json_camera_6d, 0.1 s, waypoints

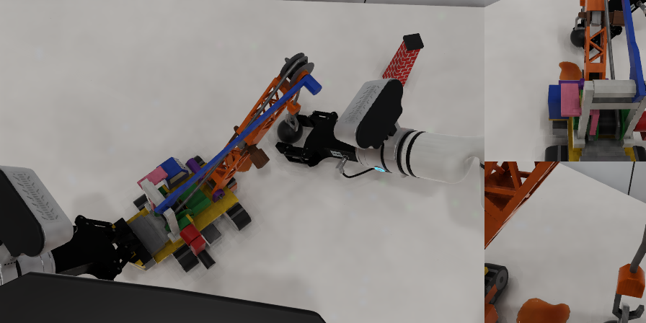R 84 -42 810, -64 -15 76, 56 -76 32, 51. L -150 102 669, 49 -6 87, 63 71 -31, 12. Camera 756, 0 -38 -93
{"right": {"position": [0.084, -0.042, 0.810], "rotation": [-0.527, -0.629, -0.571, 0.564, -0.762, 0.319], "gripper": 0.051}, "left": {"position": [-0.150, 0.102, 0.669], "rotation": [0.603, -0.701, -0.380, 0.633, 0.711, -0.307], "gripper": 0.012}}

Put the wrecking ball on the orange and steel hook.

{"right": {"position": [0.084, -0.042, 0.811], "rotation": [-0.529, -0.627, -0.572, 0.571, -0.761, 0.307], "gripper": 0.053}, "left": {"position": [-0.151, 0.102, 0.669], "rotation": [0.608, -0.695, -0.383, 0.633, 0.716, -0.294], "gripper": 0.000}}
